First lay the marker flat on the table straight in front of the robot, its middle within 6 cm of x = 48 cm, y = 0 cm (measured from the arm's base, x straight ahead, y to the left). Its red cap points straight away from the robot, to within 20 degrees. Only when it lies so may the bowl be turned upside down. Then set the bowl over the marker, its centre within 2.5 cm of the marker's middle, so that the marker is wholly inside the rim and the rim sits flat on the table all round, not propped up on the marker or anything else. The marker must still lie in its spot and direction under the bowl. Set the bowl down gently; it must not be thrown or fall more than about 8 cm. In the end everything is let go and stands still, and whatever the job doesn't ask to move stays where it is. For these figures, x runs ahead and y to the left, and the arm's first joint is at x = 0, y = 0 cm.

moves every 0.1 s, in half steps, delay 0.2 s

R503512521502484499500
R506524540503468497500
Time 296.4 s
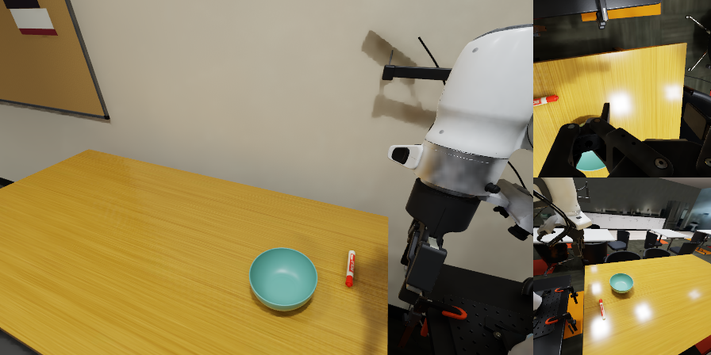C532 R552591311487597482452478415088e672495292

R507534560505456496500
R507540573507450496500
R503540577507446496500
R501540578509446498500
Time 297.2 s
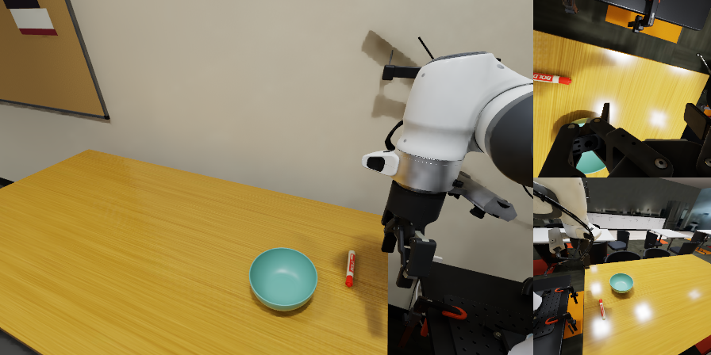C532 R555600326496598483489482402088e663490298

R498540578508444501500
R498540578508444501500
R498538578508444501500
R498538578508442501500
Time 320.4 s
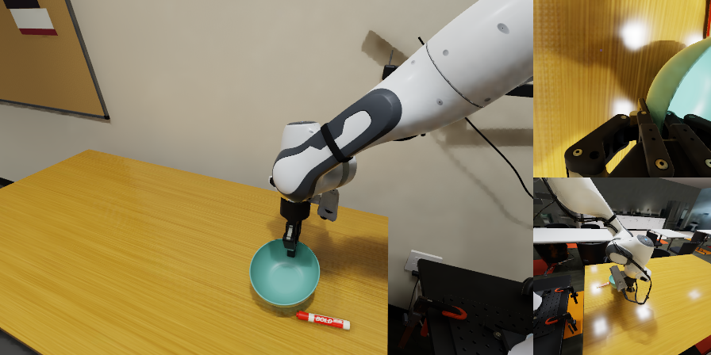C532 R515637369498599485470485406010e590503316

R531438463546496492491
R530438458547494494491
R529438457546494495491
R526440454544494496491
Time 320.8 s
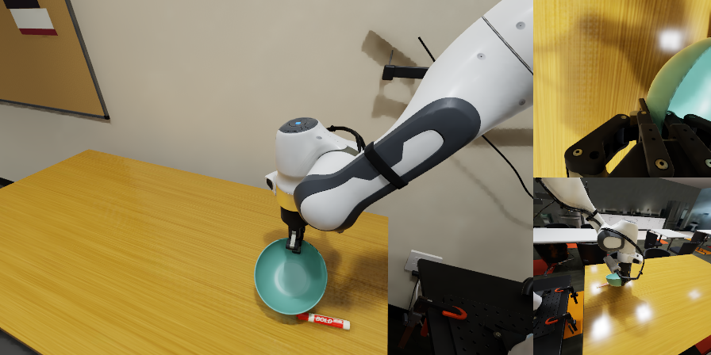C532 R518628365507599511473513405010e598497307

R528442452544494496491
R532444454544496493491
R533444456543496492491
R530446458543496492491
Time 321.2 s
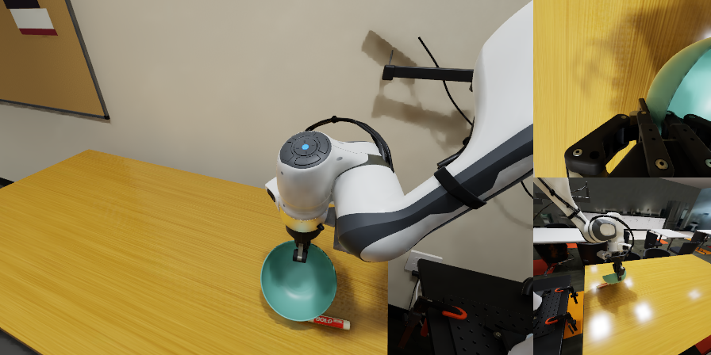C532 R522620358511591541479542412010e607492303

R530448461546494492491
R527452461546494492491
R527456461547494491491
R524458463547494491491
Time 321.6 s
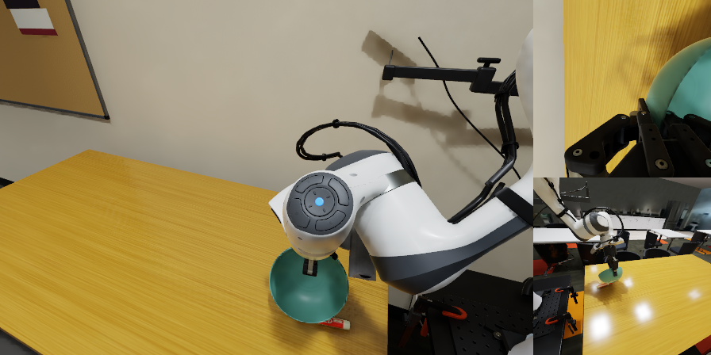C532 R526613353514577562484563424010e611491301

R521460466549494492491
R519464470550494491491
R516468473552492492491
R512474477553492491491
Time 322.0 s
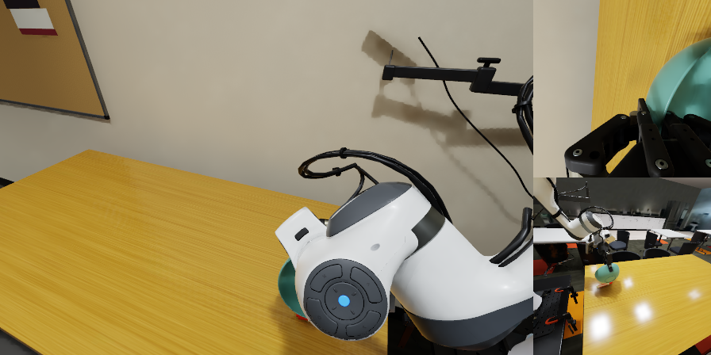C532 R529608348515562577488579439010e611491297

R509476479553492491491
R507488483553494491491
R504496486555494490491
R498512491556494491491
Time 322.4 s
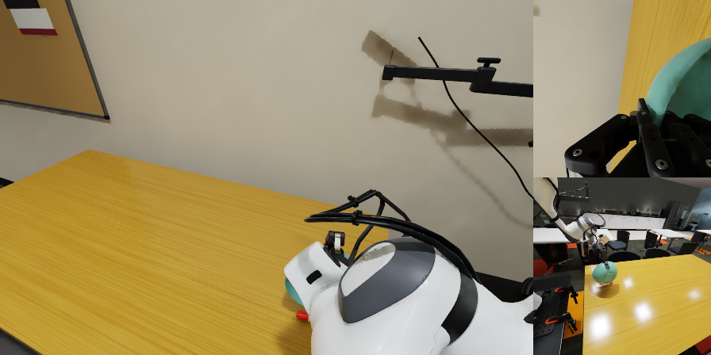C532 R532604344514537592494593464010e606494289

R492524494556494491491
R488534495553494491491
R486536496546494492491
R486534496540496494491
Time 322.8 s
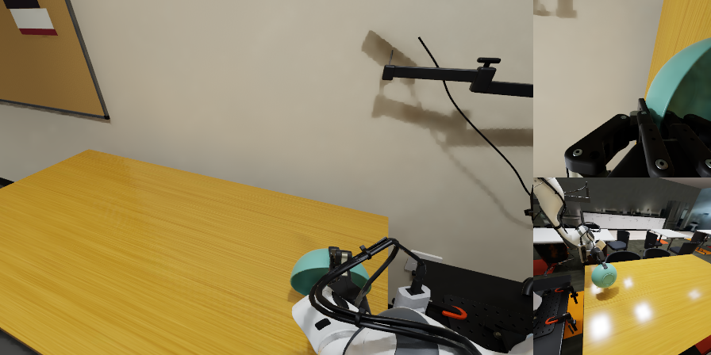C532 R534605343512515598497599485010e599500279

R486524496530498495491
R488520495523498496491
R489518494517498496491
R492518494516498497491
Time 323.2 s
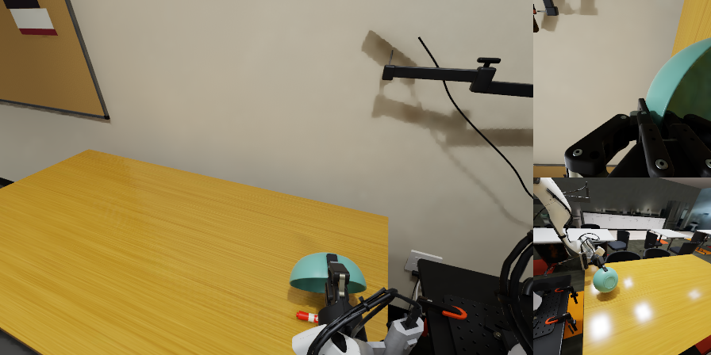C532 R533610343510495599500600505010e589511268

R495518494513500497491
R498518494513500497491
R498514494509500498491
R499510493506500498491
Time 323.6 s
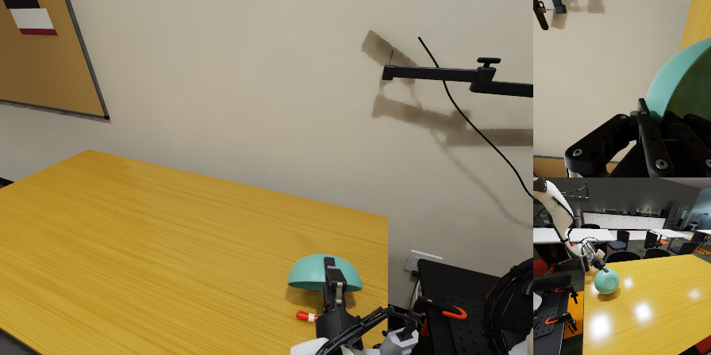C532 R532612343508489599500599511010e586516265

R499506493
R500502494
R502502493
R502502493
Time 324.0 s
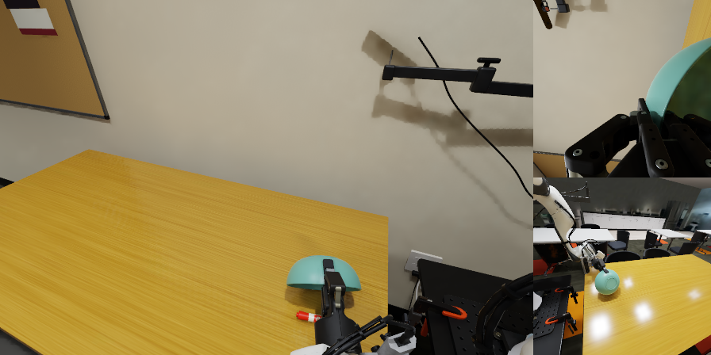C532 R532614343508487599500599514010e585519263

R502502496
R502504499
R501504502
R501504504
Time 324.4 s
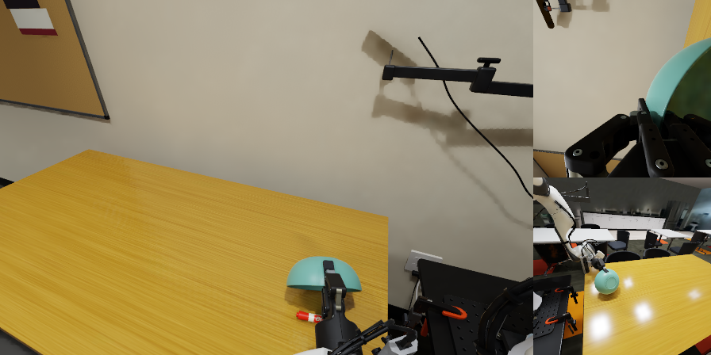C532 R532613342507486599500599514010e585519263

R501502504
hold
hold
hold
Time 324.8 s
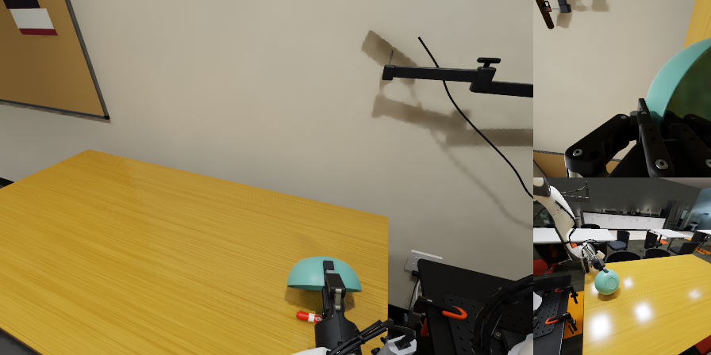C532 R532614343508486599500599514010e584519263

hold
hold
hold
hold
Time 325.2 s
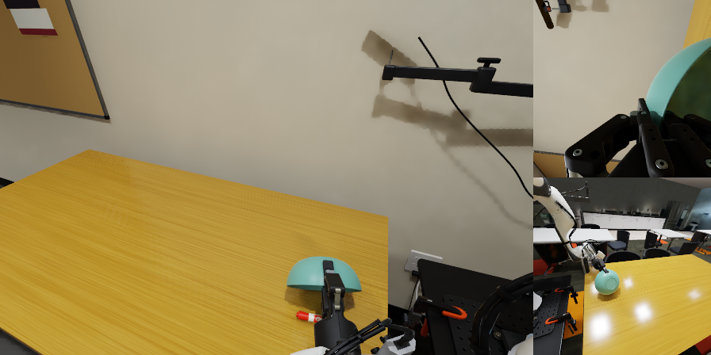C532 R531614343508486599501599514010e584519264

R502504496
R502510493
R501514489
R501516483
R501520480500502500514
R502522475
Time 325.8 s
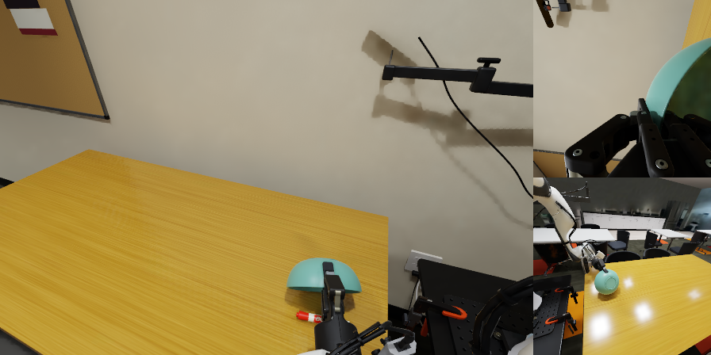C532 R531614342507486599501599514010e584520263

R499526472493502501507
R499524472491502502500
R499526469483502502505
R499532469476502502510
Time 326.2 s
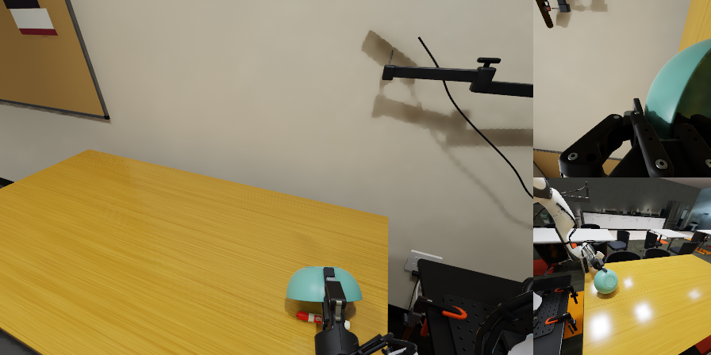C532 R531617338508487599501599513016e584521262

R501542467463502503520
R501548467453500504512
R502552475447502506525
R508554482444502506516
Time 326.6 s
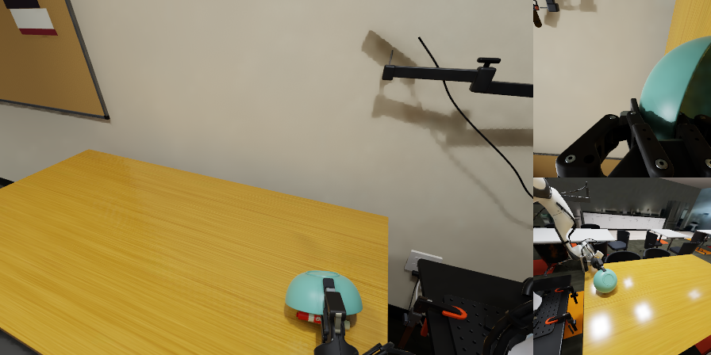C532 R530621334508495600501600505033e584520263

R513556494441502506531
R518558500441502506522
R521558500443502504527
R521558497446502504518
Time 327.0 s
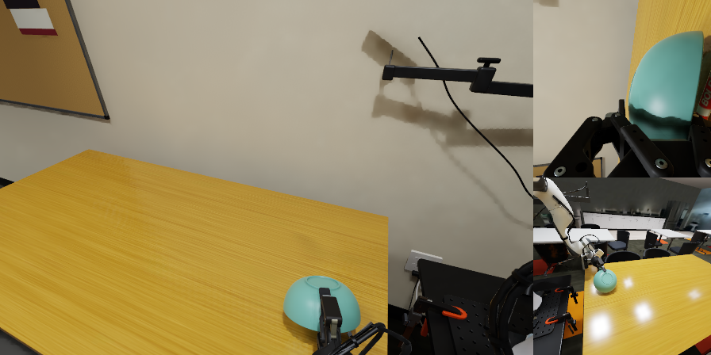C532 R528628331508518598499598482061e586514268

R520550480457500503519
R518544463466500503513
R517536449477500501500
R514532443484500500500
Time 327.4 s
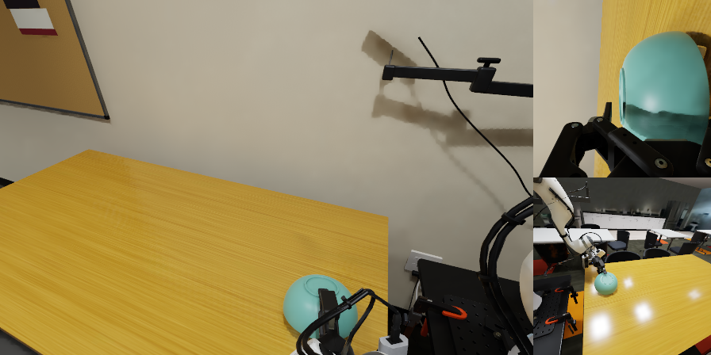C532 R528636331508541591496591460088e588508275

R511524446489500499500
R507518449492500499500
R502512451493502501500
R502506448
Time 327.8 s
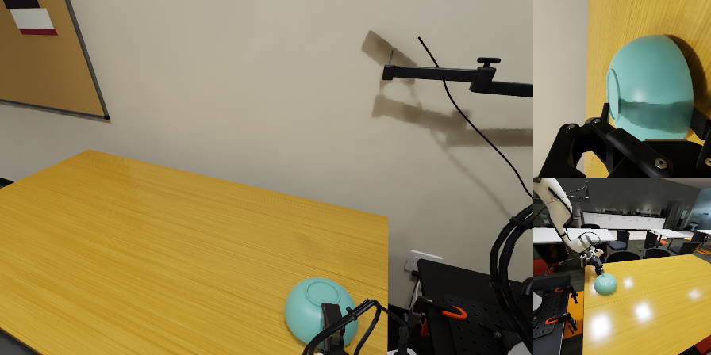C532 R529639323507545589497589455088e589508275

R500490439
R502476432
R502448432
R503424434
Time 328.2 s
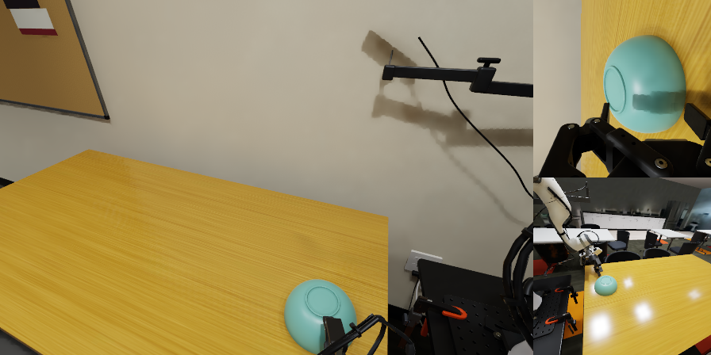C532 R529639317507547588496588453088e590508274

R505396448
R509378458
R512408474
R514446485
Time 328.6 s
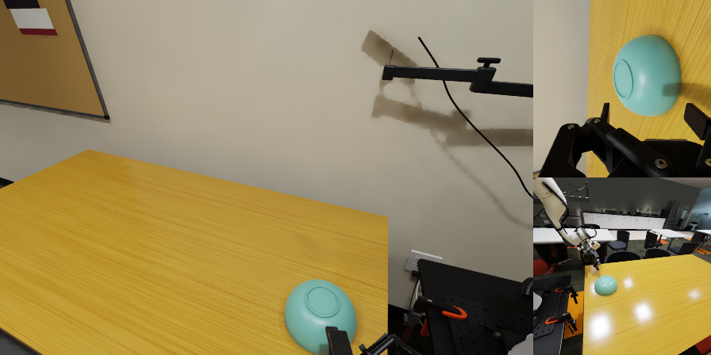C532 R527628308507545589496589455088e594505273

R518482493
R520502499
R521510500
R520510499
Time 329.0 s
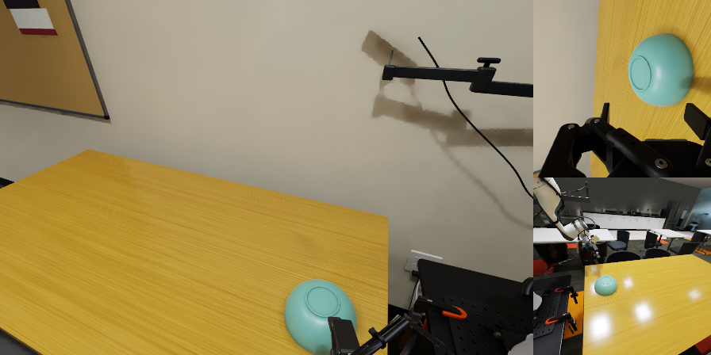C532 R526617305507547588495588454088e599500277

R516508497
R509504495
R502502496
hold
